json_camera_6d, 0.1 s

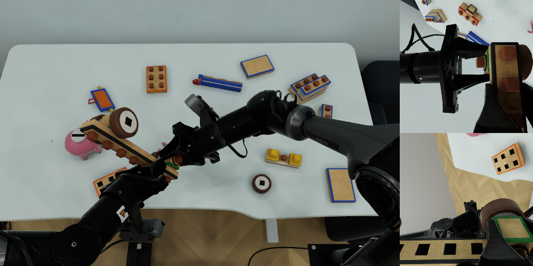R -63 52 655, -83 42 37, 55 46 70, 31. L -91 66 603, 40 -44 81, -83 20 52, 31. Camera 854, 1 -40 -92
{"right": {"position": [-0.063, 0.052, 0.655], "rotation": [-0.120, -0.780, 0.614, 0.547, 0.464, 0.696], "gripper": 0.031}, "left": {"position": [-0.091, 0.066, 0.603], "rotation": [0.384, 0.879, 0.283, -0.831, 0.195, 0.521], "gripper": 0.031}}

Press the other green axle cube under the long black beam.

{"right": {"position": [-0.064, 0.068, 0.646], "rotation": [-0.171, -0.759, 0.629, 0.547, 0.458, 0.701], "gripper": 0.000}, "left": {"position": [-0.095, 0.059, 0.601], "rotation": [0.395, 0.864, 0.313, -0.836, 0.197, 0.512], "gripper": 0.000}}
